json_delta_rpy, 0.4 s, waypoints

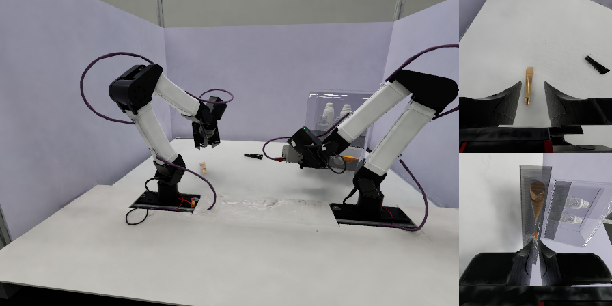R 220 -214 104, 95 -14 -27, 27 -2 96, 8. L 296 250 105, 81 31 -50, 38 -92 4, 51. Camera -674 9 403, 94 13 -32, 14 -99 0

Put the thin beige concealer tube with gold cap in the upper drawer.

{"right": {"position": {"x": 0.0, "y": -0.1, "z": 0.1}, "grip": 0.00}, "left": {"position": {"x": -4.8, "y": 11.4, "z": -23.5}, "rotation": {"roll": 2.3, "pitch": 2.3, "yaw": 0.3}, "grip": 0.60}}
